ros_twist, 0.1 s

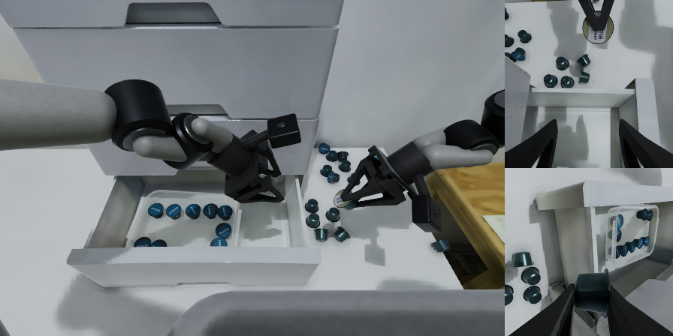R 342 -123 221, -7 66 -75, 1 75 66, 26. L 350 17 252, 6 -69 -72, -100 -2 -6, 53. Base. Camera 64 61 589, 70 0 -72, 0 -100 0

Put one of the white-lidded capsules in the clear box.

right_twist: {linear: {x: 0.000, y: 0.000, z: 0.000}, angular: {x: 0.00, y: 0.00, z: 0.00}}
right_gripper: {position: 0.023}
left_twist: {linear: {x: 0.008, y: -0.083, z: 0.025}, angular: {x: -0.22, y: 0.06, z: 0.09}}
left_gripper: {position: 0.054}
cmd_vel: {linear: {x: 0.000, y: 0.000}, angular: {z: 0.00}}
